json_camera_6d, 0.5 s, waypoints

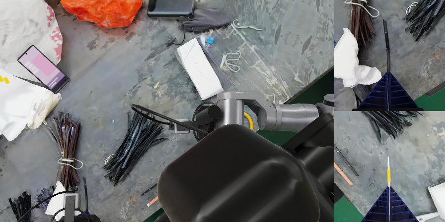R 100 59 1119, -26 18 95, -5 -98 17, 4. L -246 312 1065, -1 -17 98, 100 -5 0, 5. Camera 1173, 0 -17 -99
{"right": {"position": [0.100, 0.059, 1.119], "rotation": [-0.965, 0.003, -0.264, -0.051, -0.983, 0.174], "gripper": 0.004}, "left": {"position": [-0.246, 0.312, 1.065], "rotation": [-0.053, -0.983, -0.175, 0.998, -0.055, 0.004], "gripper": 0.005}}

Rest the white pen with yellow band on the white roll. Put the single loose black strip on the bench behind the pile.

{"right": {"position": [0.105, -0.047, 1.130], "rotation": [-0.828, -0.533, -0.175, 0.513, -0.845, 0.150], "gripper": 0.000}, "left": {"position": [-0.198, 0.125, 1.105], "rotation": [0.467, -0.860, -0.208, 0.873, 0.486, -0.048], "gripper": 0.000}}
